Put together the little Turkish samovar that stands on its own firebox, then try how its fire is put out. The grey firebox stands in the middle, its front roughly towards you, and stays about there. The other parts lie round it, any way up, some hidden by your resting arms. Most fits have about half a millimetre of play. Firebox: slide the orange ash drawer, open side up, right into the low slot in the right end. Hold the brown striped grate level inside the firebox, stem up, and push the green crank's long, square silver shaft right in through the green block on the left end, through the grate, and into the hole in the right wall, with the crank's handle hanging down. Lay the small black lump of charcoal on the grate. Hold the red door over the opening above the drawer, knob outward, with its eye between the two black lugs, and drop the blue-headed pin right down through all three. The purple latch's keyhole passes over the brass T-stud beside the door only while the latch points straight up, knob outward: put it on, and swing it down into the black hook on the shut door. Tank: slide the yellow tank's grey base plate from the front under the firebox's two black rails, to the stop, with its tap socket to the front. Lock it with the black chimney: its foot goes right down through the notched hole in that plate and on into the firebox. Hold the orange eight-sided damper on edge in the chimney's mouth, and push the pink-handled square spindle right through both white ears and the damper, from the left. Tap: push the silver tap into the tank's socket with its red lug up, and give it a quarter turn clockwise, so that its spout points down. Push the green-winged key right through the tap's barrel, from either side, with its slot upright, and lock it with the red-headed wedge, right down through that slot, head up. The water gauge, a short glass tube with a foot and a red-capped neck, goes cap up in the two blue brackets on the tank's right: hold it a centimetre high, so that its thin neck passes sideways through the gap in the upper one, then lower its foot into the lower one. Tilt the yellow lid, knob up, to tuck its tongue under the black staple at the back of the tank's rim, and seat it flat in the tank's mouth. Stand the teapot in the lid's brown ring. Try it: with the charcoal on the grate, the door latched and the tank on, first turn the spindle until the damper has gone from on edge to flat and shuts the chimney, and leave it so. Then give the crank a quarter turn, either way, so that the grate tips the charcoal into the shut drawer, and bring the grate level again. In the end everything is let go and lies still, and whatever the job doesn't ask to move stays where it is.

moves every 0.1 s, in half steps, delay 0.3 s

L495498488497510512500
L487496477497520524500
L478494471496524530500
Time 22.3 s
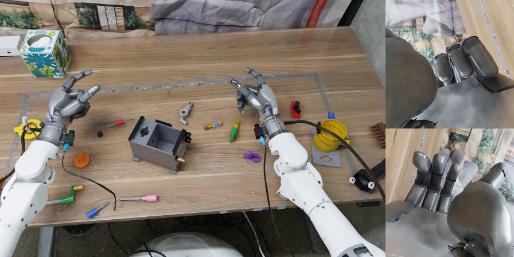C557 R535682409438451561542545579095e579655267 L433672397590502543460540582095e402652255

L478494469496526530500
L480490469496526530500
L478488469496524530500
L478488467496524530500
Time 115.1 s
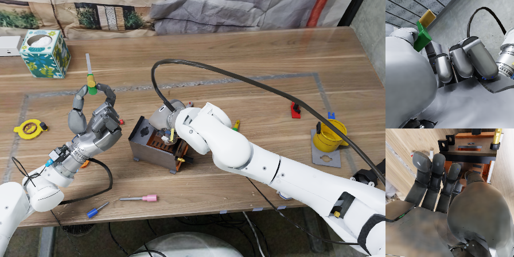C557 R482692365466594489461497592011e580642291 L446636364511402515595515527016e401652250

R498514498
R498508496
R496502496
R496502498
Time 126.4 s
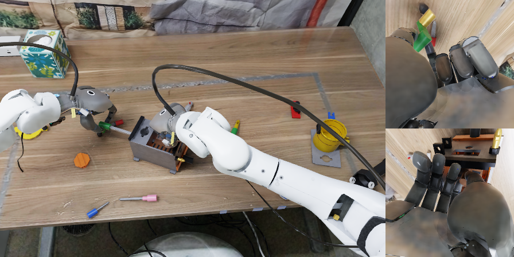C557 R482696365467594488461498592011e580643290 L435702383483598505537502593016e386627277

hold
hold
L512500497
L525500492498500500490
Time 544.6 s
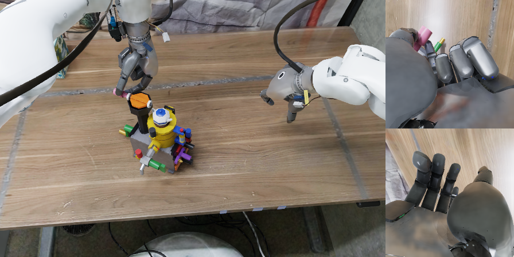C557 R560667370495599487453509588058e618608271 L457659379425555464527576559022e443577320

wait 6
L518488499
L536476498
L550462499502500496513
L548452501502500496513
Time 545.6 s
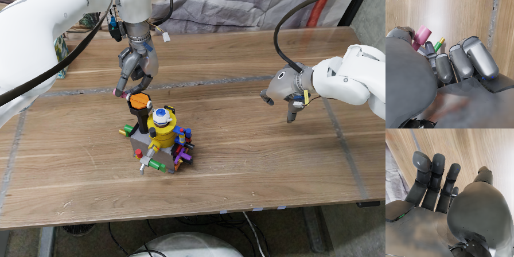C557 R560667370495599487453509588058e618608271 L457658379425554463526576559024e443577320

L532420504507498490507
L526398506509496485500
L505378508513494483500
L503380508513494479500
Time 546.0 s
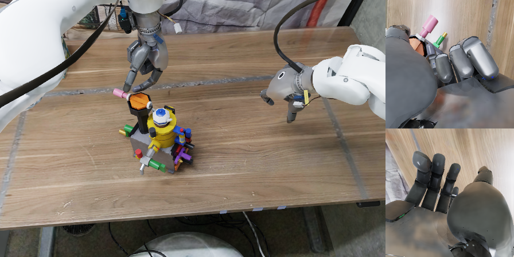C557 R560667370495599487453509588058e618608271 L465651378426557463528575560035e445573319

L489400509516494473500
L477420513518492471500e424418459
L459470511518490471500e413438456
L445514515520490471500
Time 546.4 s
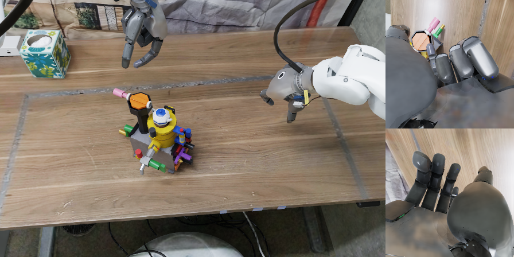C557 R560667370495599487453509588058e618608271 L466628380439572466536563568036e432555315

L447550507513492477500
L460562499509494481500
L470566500507494482500
L470568500507494484500
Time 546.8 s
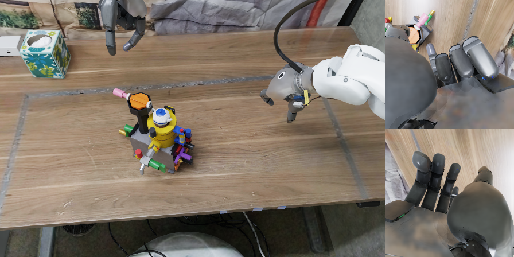C557 R560667370495599487453509588058e618608271 L457628384457586473543545578036e417548308

L474574500505496486500
L478576497505496486500
L480578497505496488500
L482578497505496488500e464548498
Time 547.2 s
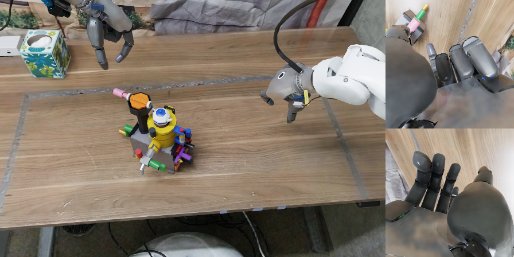C557 R560667370495599487453509588058e618608271 L452641385468592478545535582036e406552305

L484578497503496488500e468552498
L488576497503496488500
L492576498505496488500
L490576497505496490500
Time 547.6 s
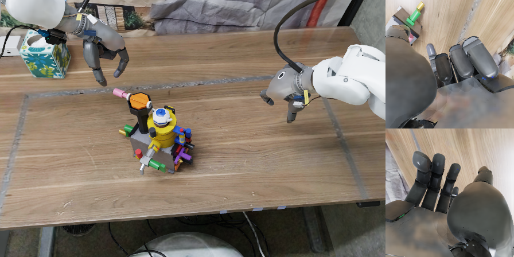C557 R560667370495599487453509588058e618608271 L448656386476595481545528585036e400559305

L488580493503496490500
L492580496503496490500
L488580497502496492500
L492580496502496492500
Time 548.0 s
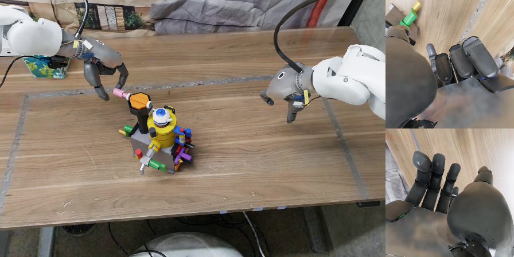C557 R560667370495599487453509588058e618608271 L447670386484598485545521587036e397568305

L494576496504496492500e492560499
L498568496504498492500e494556500
L500548498502498492500
L502538498
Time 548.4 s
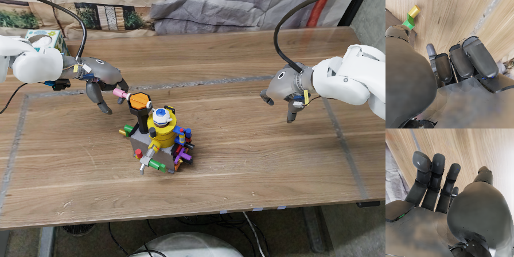C557 R560667370495599487453509588058e618608271 L445685386489599488545516588036e396578306

L504534496
L504530496
L502524498500498498500
L504518498
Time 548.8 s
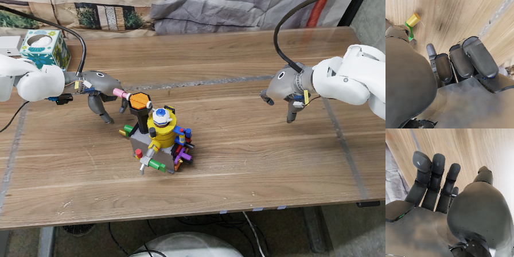C557 R560667370495599487453509588058e618608271 L445694385493599489544513589036e396585306

L504518498
L504516498
L502516498
L502514500502500498500
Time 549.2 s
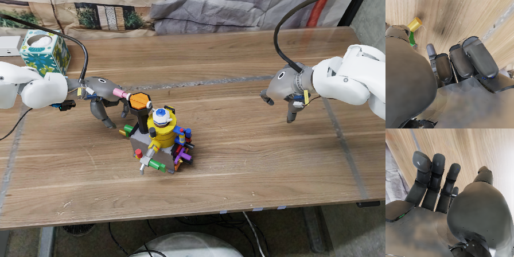C557 R560667370495599487453509588058e618608271 L446698384494599489544513589036e397588306

L502510500
L502506500
hold
hold
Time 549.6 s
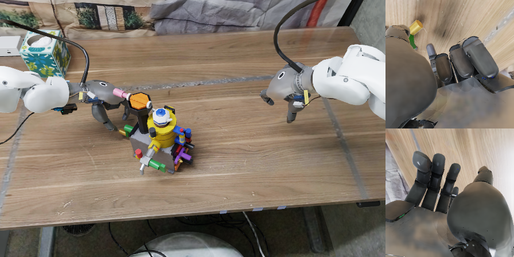C557 R560667370495599487453509588058e618608271 L446701384495599490544512589036e397590307

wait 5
L504512496498502502500
L506524494
L509528491
L504526492
L502522494
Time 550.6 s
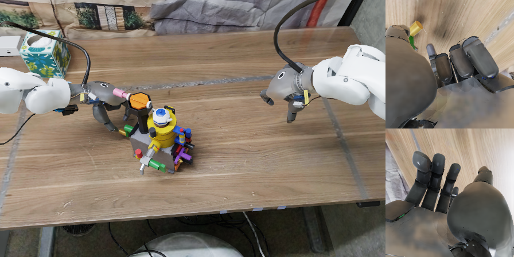C557 R560667370495599487453509588058e618608271 L447703384494599489544512589036e398591307

L500512496
L500510496
L502512498
L502516496
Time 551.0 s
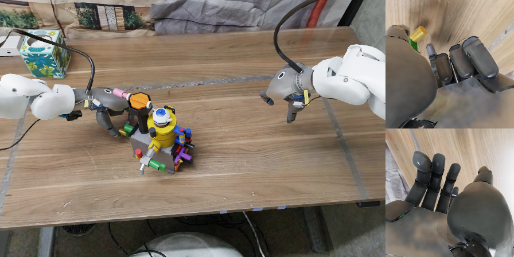C557 R560667370495599487453509588058e618608271 L447707383494599489544513589036e399594308

L502510498
L500508498
L502508498
L500506498500500500462
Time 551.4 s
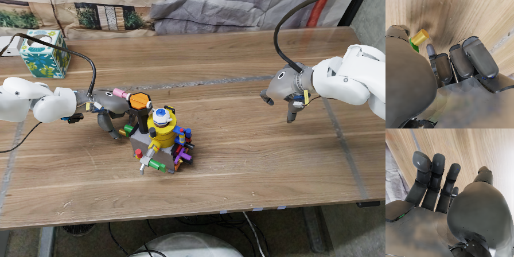C557 R560667370495599487453509588058e618608271 L448709382494599489544513589036e400595308

L500502498500500500462
L500500500500500500491
L500500500500500500491
L500500500500500500491
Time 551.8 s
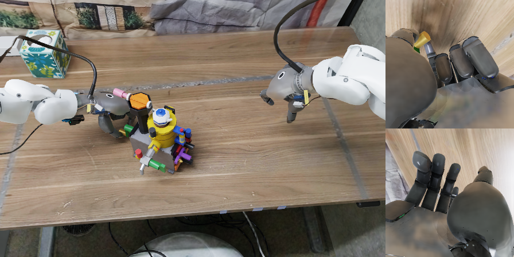C557 R560667370495599487453509588058e618608271 L448710382494599489544513589012e400596307

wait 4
L502500506510500495514
L503500512523500487500
L503500512529498484500
L504502506527498486492
L506500506525500486491
L507496510527500484500
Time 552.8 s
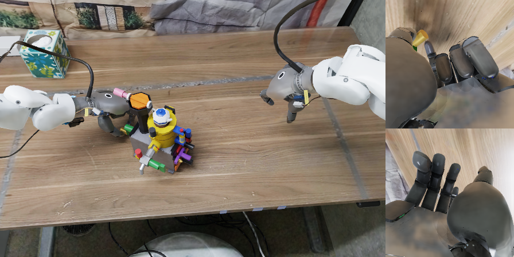C557 R560667370495599487453509588058e618608271 L449709385501600504545497589020e398598306

L507490514527498484500
L509486517529498486500
L509480517529498486500
L507476516529498484500
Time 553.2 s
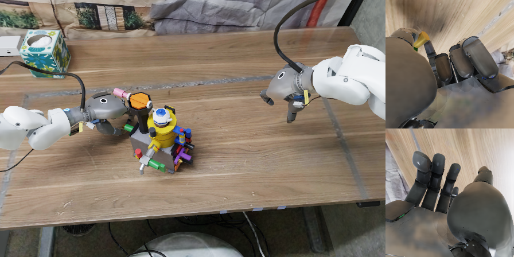C557 R560667370495599487453509588058e618608271 L450709387511597523544475586014e395603302

L507470514531500482500e492542475
L507464514531500482500e492548471
L507466516521498485500
L507470518511498491500
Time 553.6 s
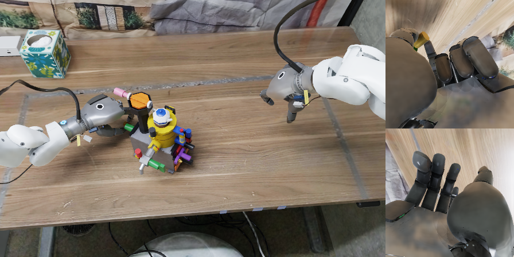C557 R560667370495599487453509588058e618608271 L450708388519589541542455579014e394609299

L507480516494498500500
L505490512482500507500e490482499
L503494508475500510500e490476501
L500498504475498510500
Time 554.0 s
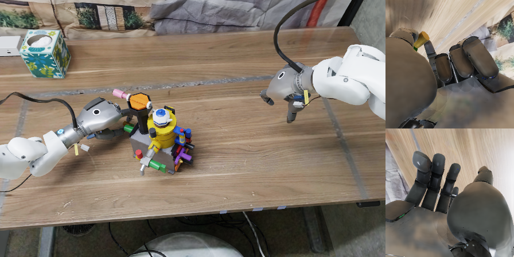C557 R560667370495599487453509588058e618608271 L450707388522586546539449577014e393613296

L498500498475500512500
L494504494473500514500
L493504490475500512500
L493506490477500511500
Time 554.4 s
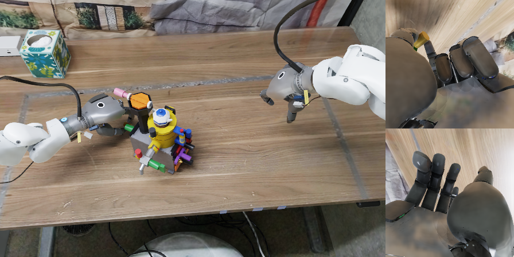C557 R560667370495599487453509588058e618608271 L450708387513595527542470585014e392609297

L493506488481500511500
L493506486483502511500
L493504484481502509500
L493504484479500509500
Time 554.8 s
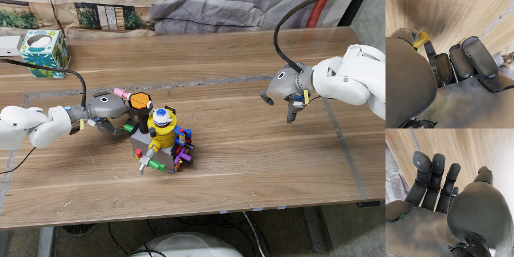C557 R560667370495599487453509588058e618608271 L449709386506599512544487589014e393604300

L494498496488500505500
L498494502
L498496502
hold
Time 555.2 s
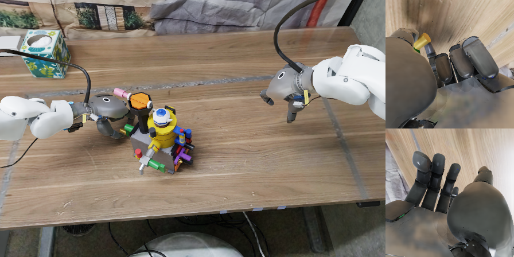C557 R560667370495599487453509588058e618608271 L448711383500600500544500590014e394602301

hold
hold
hold
L500498500500500500526
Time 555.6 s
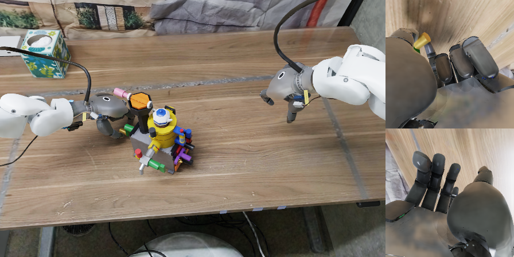C557 R560667370495599487453509588058e618608271 L448710383500600499545501590014e394602302

L500500500500500500526
L500500500500500500513
hold
hold
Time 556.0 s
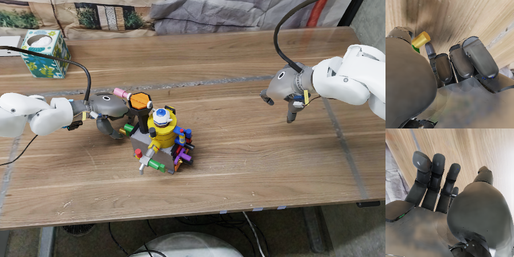C557 R560667370495599487453509588058e618608271 L448710383500600499545501589035e394602302

hold
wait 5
L500500500500500500473
L500500500500500500473
L500500500500500500492
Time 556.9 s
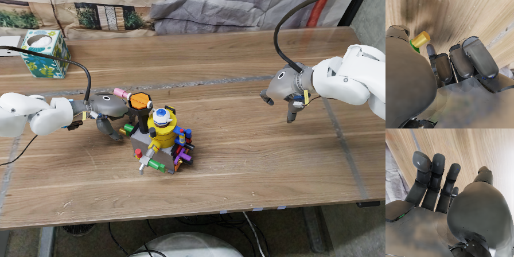C557 R560667370495599487453509588058e618608271 L448710383500600499545501589036e394602302

hold
hold
hold
hold
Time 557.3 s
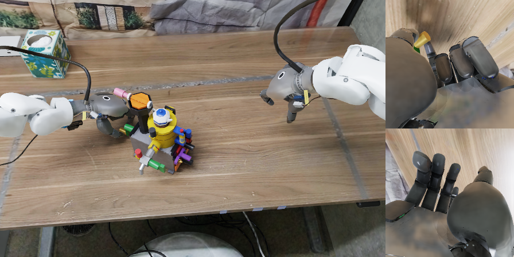C557 R560667370495599487453509588058e618608271 L448710383500600499545501589013e394602301

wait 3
L503500508512500495500
L509498517523500489500
L511494519525500486500
L511492521527500486500
L511486521529498484500
L511482521527498484500
L511478521527498484500
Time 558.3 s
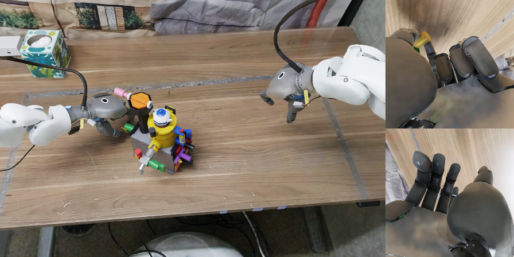C557 R560667370495599487453509588058e618608271 L449710385508598516545482587013e393605299

L511472523529500484500
L511466523531500482500
L513460523531498482500
L511458521531498482500
